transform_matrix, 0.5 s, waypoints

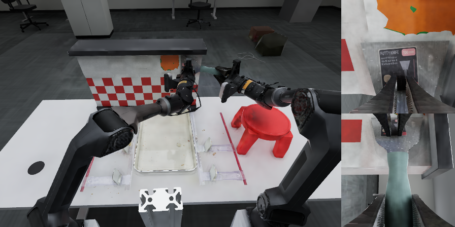R 480 -231 279, 86 51 0, 0 0 100, 27. L 520 -119 274, 96 -26 -1, 1 0 100, 9. Camera -121 -4 637, 72 -4 -70, -5 -100 -1
right matrix: -0.509 0.003 0.861 0.480 0.861 0.004 0.509 -0.231 -0.002 1.000 -0.004 0.279; gripper: 0.027
left matrix: 0.264 0.007 0.965 0.520 0.965 -0.002 -0.264 -0.119 0.000 1.000 -0.007 0.274; gripper: 0.009

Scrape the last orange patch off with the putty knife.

right matrix: -0.548 -0.014 0.837 0.470 0.836 0.014 0.548 -0.173 -0.019 1.000 0.004 0.283; gripper: 0.000
left matrix: 0.243 -0.003 0.970 0.534 0.970 0.001 -0.243 -0.069 0.000 1.000 0.003 0.277
